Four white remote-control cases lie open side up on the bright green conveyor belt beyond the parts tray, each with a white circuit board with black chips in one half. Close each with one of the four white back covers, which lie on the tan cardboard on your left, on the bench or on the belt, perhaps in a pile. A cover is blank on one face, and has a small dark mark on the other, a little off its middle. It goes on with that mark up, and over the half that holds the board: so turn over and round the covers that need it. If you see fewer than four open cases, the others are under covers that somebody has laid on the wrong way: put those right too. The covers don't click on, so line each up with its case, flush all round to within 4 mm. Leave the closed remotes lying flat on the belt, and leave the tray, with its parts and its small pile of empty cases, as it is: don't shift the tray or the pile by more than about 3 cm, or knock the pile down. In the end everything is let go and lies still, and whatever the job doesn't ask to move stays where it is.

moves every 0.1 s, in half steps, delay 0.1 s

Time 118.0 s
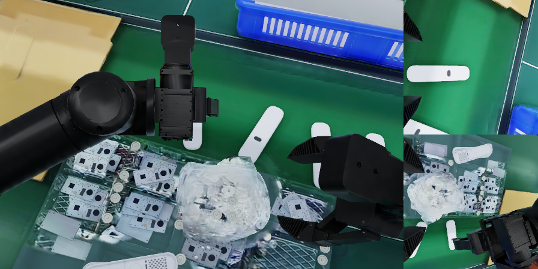C559 R523631308443574536521470593072e614565226 L488668365500585553600500499073e415622292

hold
hold
hold
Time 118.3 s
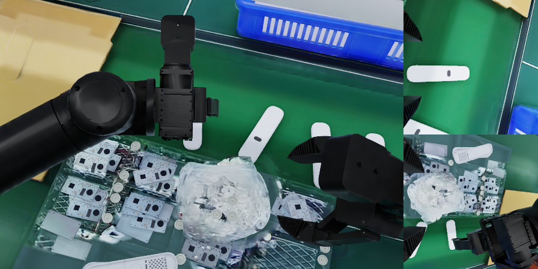C559 R523631308443574536521470593072e614565226 L488668365500585553600500499073e415622292

done
